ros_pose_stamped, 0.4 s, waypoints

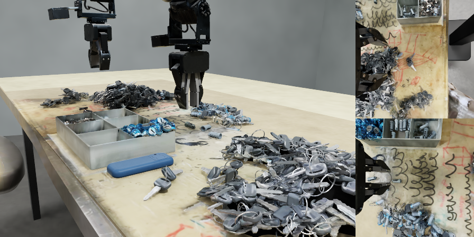R 451 -17 70, 1 -2 -100, 100 7 1, 27. L 341 282 136, 0 -1 -100, 1 100 -1, 68. Camera 6 -637 226, 54 81 -25, 83 -55 1
right_pose: {position: {x: 0.4514, y: -0.0170, z: 0.0697}, orientation: {x: 0.680, y: 0.733, z: -0.003, w: 0.011}}
right_gripper: {position: 0.0267}
left_pose: {position: {x: 0.3406, y: 0.2820, z: 0.1357}, orientation: {x: 0.003, y: 1.000, z: -0.005, w: 0.001}}
left_gripper: {position: 0.0685}

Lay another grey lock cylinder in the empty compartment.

right_pose: {position: {x: 0.4631, y: -0.0155, z: 0.0453}, orientation: {x: 0.681, y: 0.732, z: -0.001, w: 0.001}}
right_gripper: {position: 0.0276}
left_pose: {position: {x: 0.3406, y: 0.2819, z: 0.1356}, orientation: {x: 0.002, y: 1.000, z: -0.005, w: 0.001}}
left_gripper: {position: 0.0698}
